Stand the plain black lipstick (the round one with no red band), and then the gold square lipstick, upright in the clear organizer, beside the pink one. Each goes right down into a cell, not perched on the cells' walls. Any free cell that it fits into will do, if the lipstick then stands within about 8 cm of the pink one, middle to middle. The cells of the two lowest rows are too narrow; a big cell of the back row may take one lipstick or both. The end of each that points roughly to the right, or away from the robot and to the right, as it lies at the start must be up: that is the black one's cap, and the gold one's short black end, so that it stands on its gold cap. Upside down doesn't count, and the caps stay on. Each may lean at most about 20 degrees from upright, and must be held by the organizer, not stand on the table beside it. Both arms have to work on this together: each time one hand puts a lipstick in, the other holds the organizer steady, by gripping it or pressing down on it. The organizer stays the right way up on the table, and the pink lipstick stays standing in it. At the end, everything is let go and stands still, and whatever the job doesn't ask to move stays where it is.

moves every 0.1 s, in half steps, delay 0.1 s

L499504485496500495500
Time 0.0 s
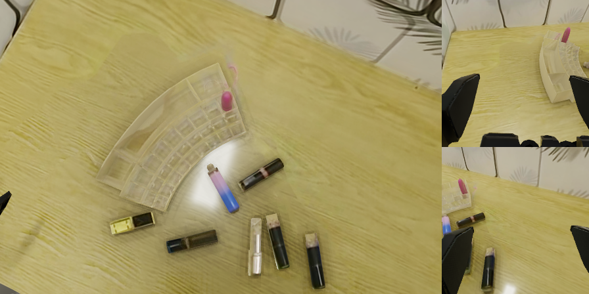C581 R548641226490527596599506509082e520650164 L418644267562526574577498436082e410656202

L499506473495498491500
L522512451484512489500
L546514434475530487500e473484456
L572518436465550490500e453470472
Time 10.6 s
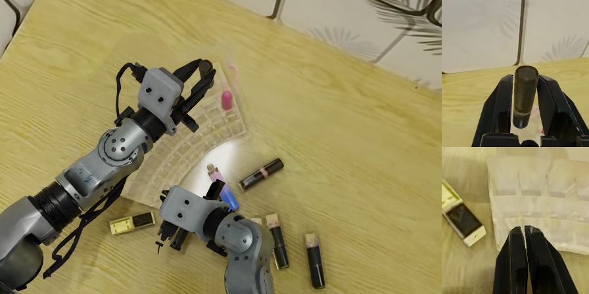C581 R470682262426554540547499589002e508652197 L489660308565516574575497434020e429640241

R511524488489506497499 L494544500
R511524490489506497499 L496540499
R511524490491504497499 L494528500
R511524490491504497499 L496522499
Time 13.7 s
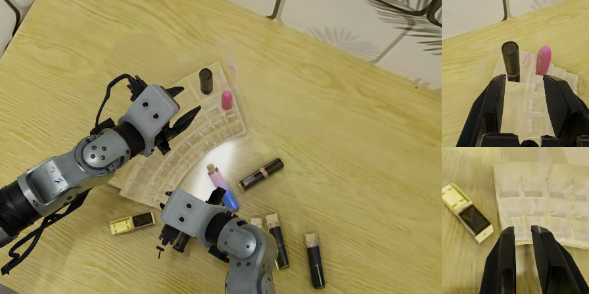C581 R472678257426555539548501588013e510653191 L482665294564554555561509421034e418630243

R530486395501498502500 L475522430465522554500
R528482394503500501500 L470522430463520554500
R523482406 L467520427464520556500
R520482420506502498500 L465520425463518559500
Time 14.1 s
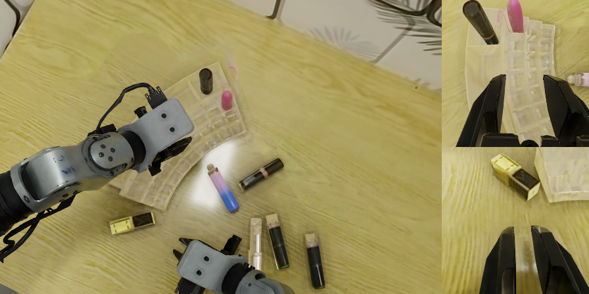C581 R477678239426556538549505587013e513655177 L479667284550578537548510413034e421622246

R514484447 L458520423463516561494
R509486463505498496500 L455518422466514562494
R503490484 L453516421466512564500
R501494491 L451514423469512565500
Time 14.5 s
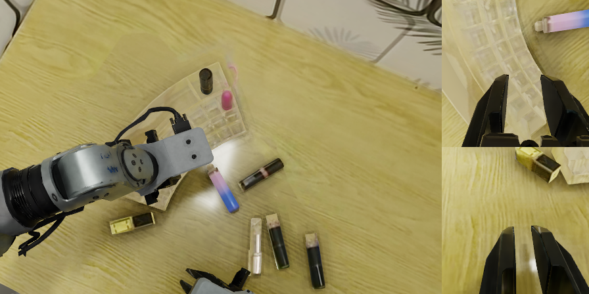C581 R479677230428557539549502587013e514654166 L474670268518598511531505405029e433616249

R501498496 L451514428472508562500
R501498496 L450516432478506560500
R501498496 L454520439482504552500
R501500496 L458522449484502546500
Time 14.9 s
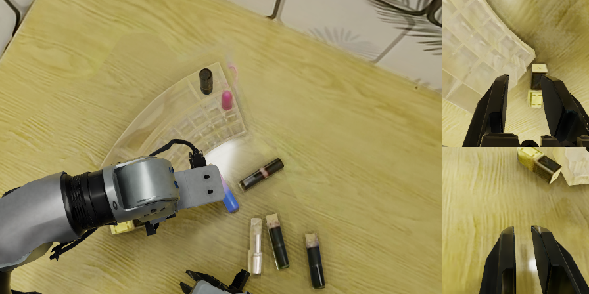C581 R479676229428557539549502587013e514653166 L468673255483598497522501402028e445612247

L466518469490500533500
L478512484494498521500
L489504497497496509500
L494498502
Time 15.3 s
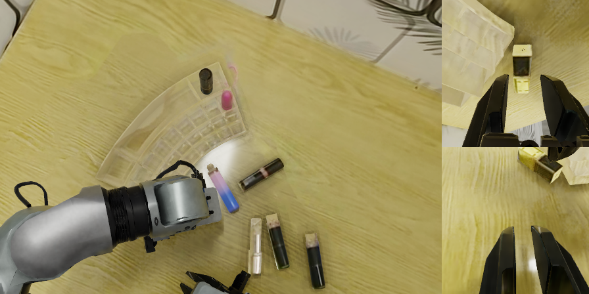C581 R479676229428557539549502587013e514653166 L464676250468594491521498402028e451611245

L497496509
L498496507
L498496507
L500496506
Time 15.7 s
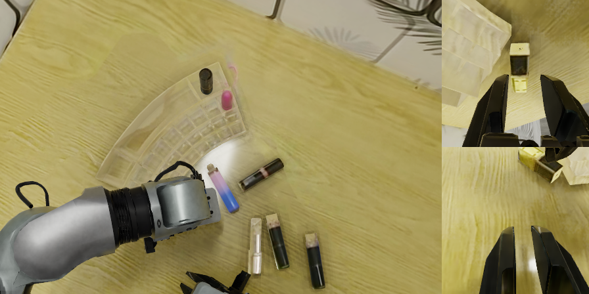C581 R479676229428557539549502587013e514653166 L464676250468594491521498402028e452611245

L499496504
hold
hold
hold
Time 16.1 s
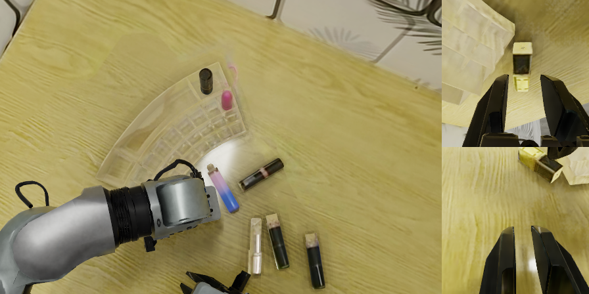C581 R479676229428557539549502587013e514653166 L464676251468594492522499402028e452612245

L497514499500498500500
L496530499500496500500
L493544498500492500500
L493546498500492500500
L494538500500494500500
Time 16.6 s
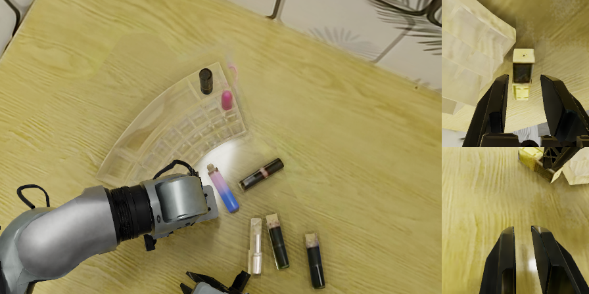C581 R479676229428557539549502587013e514653166 L463681251468594490526499403028e451615245

L496530499500496500500
L496520499
L499514498
L500508500502500499482
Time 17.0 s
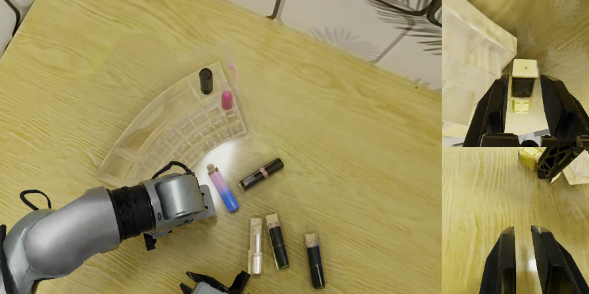C581 R479676229428557539549502587013e514653166 L462685251467594489528499404028e451617245

L500506500502500499482
L501504496498500501490
L501504496498500501490
L501504496498500501490
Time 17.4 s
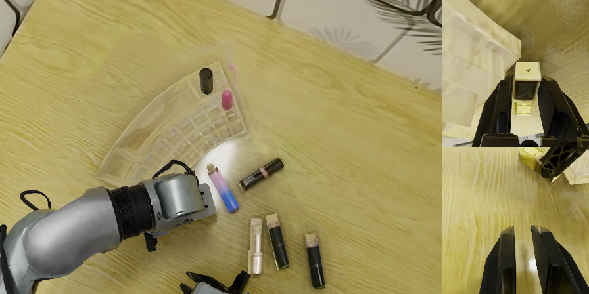C581 R479676229428557539549502587013e514653166 L462685251468594491528500404020e451618245

L499504498
L499504496
L499502496
L499502496
L499502496
L499502496
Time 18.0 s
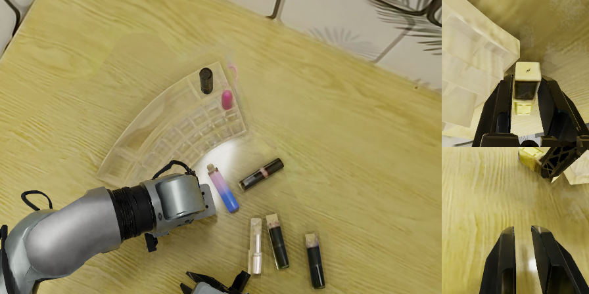C581 R479676229428557539549502587013e514653166 L462685251467594491528500404020e451617245

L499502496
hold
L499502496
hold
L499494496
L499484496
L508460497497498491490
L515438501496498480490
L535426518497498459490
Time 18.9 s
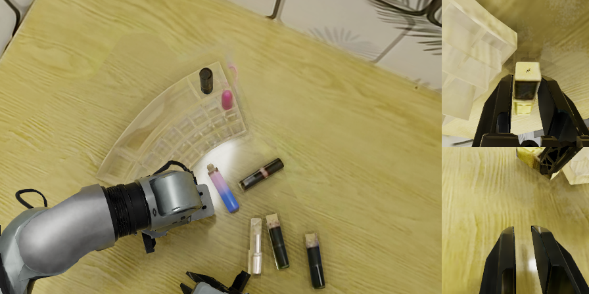C581 R479676229428557539549502587013e514653166 L462680252472595489530498405019e447615246

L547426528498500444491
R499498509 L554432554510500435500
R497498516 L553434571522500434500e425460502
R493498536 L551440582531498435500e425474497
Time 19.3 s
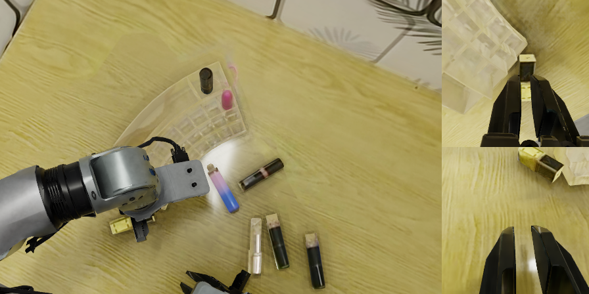C581 R480676230428556540549501587013e514653166 L468670259506599491532490406009e437609249

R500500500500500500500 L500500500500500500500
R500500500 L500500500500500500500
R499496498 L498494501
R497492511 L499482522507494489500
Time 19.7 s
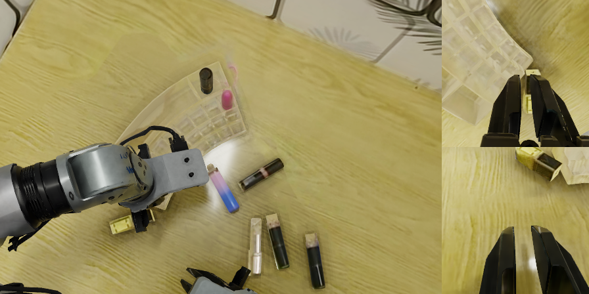C581 R479675232428557540549501587013e514654168 L467669263513599495534491406009e432607249

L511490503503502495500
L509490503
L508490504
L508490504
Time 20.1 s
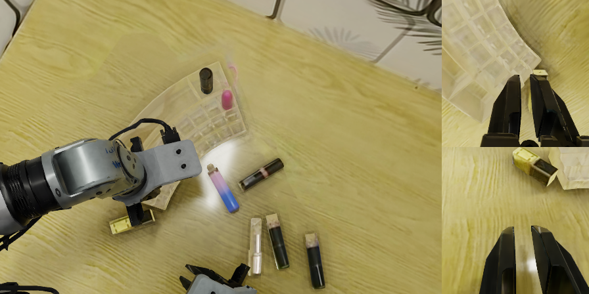C581 R479676232428557540549501587013e514654168 L468669263514599495533490406009e431607249

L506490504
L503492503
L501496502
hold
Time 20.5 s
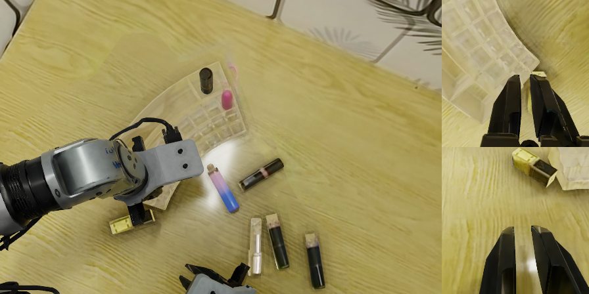C581 R479675232428557540549501587013e514654169 L469668263515599495532491406009e430607249

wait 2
R494498506501496496500 L489496504
R487496511500490494500 L477494508
R467492521499480484530 L449490517
R452492527494472477530 L427486520
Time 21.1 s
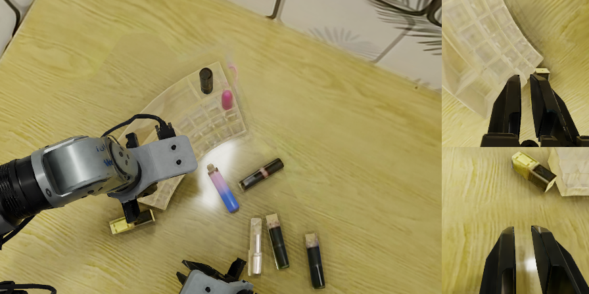C581 R477674235428559536543497590026e515654176 L465666264516599495533490406009e426605248

R441498532491466467517 L410484526
R441504532488462464500 L405484525501506502500
R443510532489462460500e494450633 L402484528501506502500
R447514530488462458500e483436626 L398484528499506503500
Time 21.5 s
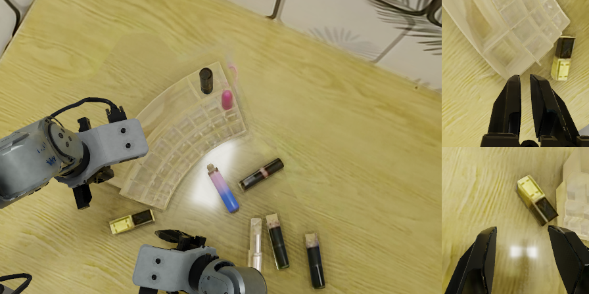C581 R465671243435574519519491598042e514649197 L448662270517598496534491406009e416602244

R451516525487462454500 L407486525499506503500
R457520523488464451500 L417490521499506504500
R466520520490466451500 L441494518
R475520519494466451500 L458498512
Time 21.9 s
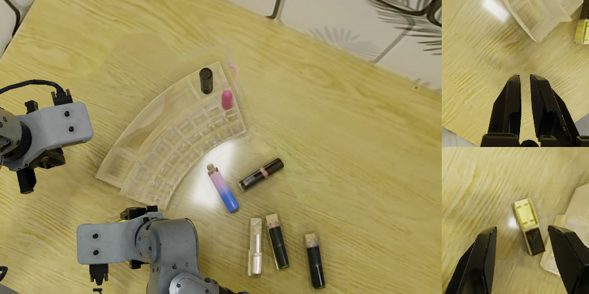C581 R456672247457590502491493599042e506637215 L434659274517599496532491406009e408600240

R484520516496472457500e439432544 L477500506
R492522513497476461500e444440529 L488502502
R496520508497486473500 L494504502
R499516503497492484500 L496504501
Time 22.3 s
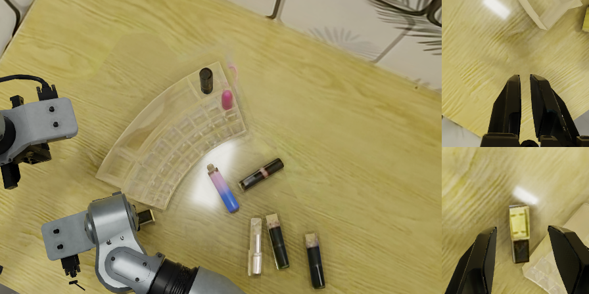C581 R452675248480598495471499596042e496627222 L432658274516599496531491405009e407600239

R504506507500500494500 L496504501
R503498509 L496504499
R499494509 L496504499
R499494509
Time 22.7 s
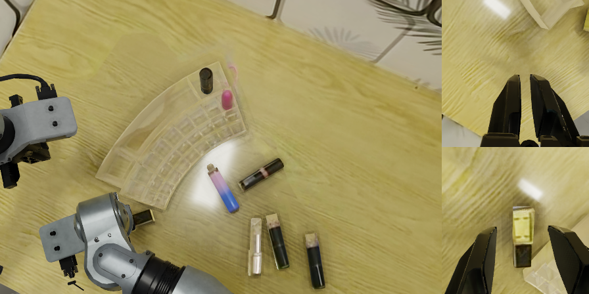C581 R453677248484599495470500596042e494626222 L431658275516599496531491405009e407600239

R501494508
R497494505
R497496503
R499496503
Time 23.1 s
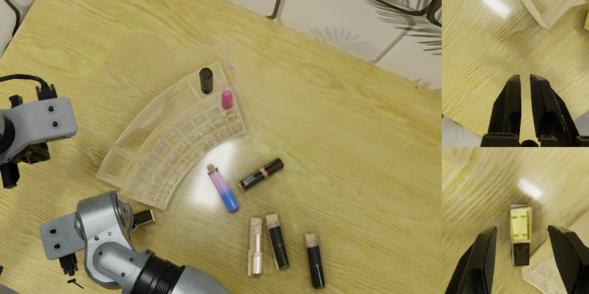C581 R453676249483599495471500596042e493626222 L431659275515599496531491405009e407600239

hold
hold
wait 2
R497514499
R497530499500498500500
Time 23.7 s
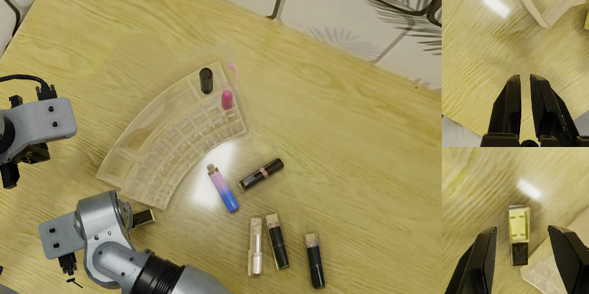C581 R452676249483598495471500596042e493626222 L431659274515599496531491406009e407600239

R499544498
R501548496499496498500
R501540497
R504532499
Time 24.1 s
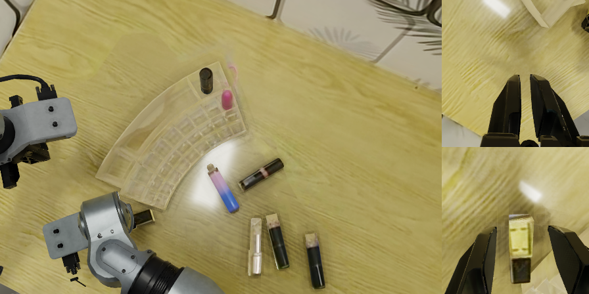C581 R451683249482598495470500595042e492629221 L431659274515599496531491406009e407600239

R504522499499496498500
R503514497
R503508497499498498467
R503506497499500498467
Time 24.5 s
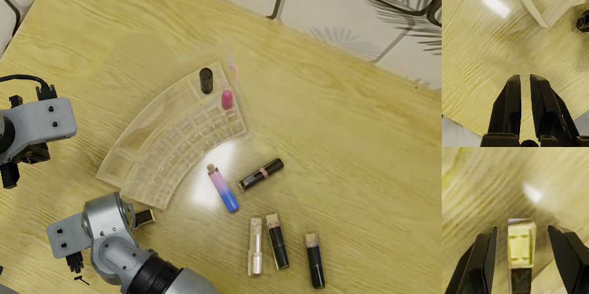C581 R452685249483598495469500595036e491629220 L431659274515599496531491406009e407600239

R503506497499500498480e503492503
R503506497499500498489e503492503
R501506496500500500489
R503504497500500500489
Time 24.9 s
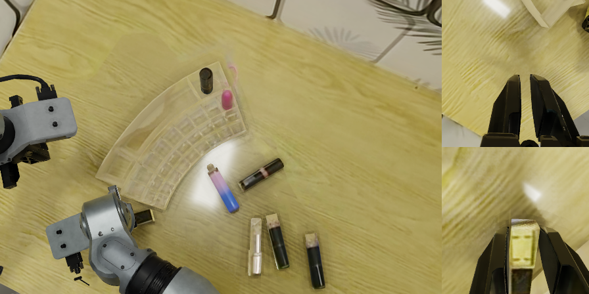C581 R451685249483598495469499595022e491628221 L431659274515599496531491406009e407600239

R503504497
R503504497
R503504497
R501504497
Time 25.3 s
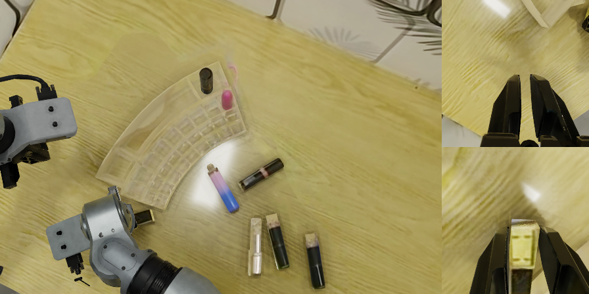C581 R451685249483598496468499595021e491629221 L431659274515599496531491406009e407600239

R501504497
R504504499
R504504499
R504504499
R504504499
R504494499
R504486499
R503468497504494499490
R501452497510484499490
R506454494522466497490
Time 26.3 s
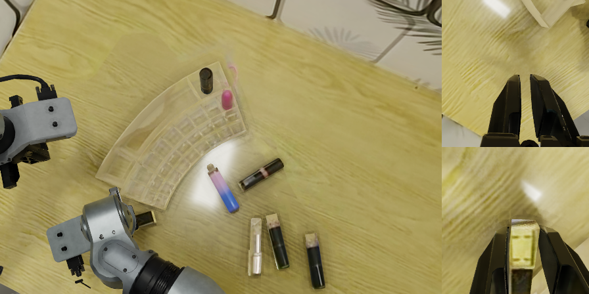C581 R453681248484599496466498594021e494628222 L431659274515599496531491406009e407600239

R511464488530452496490
R513470489537444498490 L511498494494498496500
R511472488540440499490 L520498489489496493500
R509470491543438503490e558470504 L544496473473492484533
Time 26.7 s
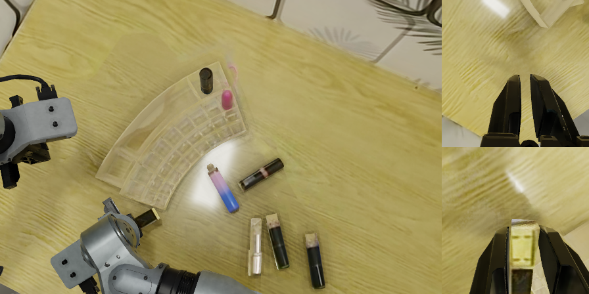C581 R456677246486599507444486582021e502625223 L432659274516599494532490406009e408600240

R509468491544436506490e561468499 L562492458460488475533
R513464489547438508490 L576490449449484466521
R510462486547438508490 L582488448446482463500
R508462487546446506490 L589486449443482462500
